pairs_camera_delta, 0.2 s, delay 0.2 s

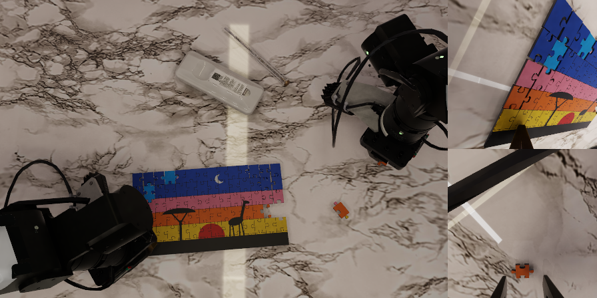R 229 -4 876, -5 31 95, 59 -76 28, 33. L -104 128 844, 42 10 90, 73 -63 -27, 0. Camera 859, 2 -32 -95

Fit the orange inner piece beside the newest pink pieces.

R: position x=+8 y=+12 z=+8 rotation rx=-2.1 ry=+0.3 rz=-0.8 grip=+1 | L: position x=-6 y=+4 z=+4 rotation rx=-1.0 ry=-1.5 rz=+0.5
